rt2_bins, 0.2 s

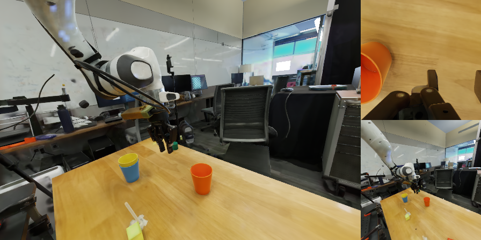R 591 13 148, 3 -13 -99, -20 97 -13, 39. Camera 361 -370 381, 61 74 -28, 75 -65 -10

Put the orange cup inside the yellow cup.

0 139 111 124 128 128 128 139
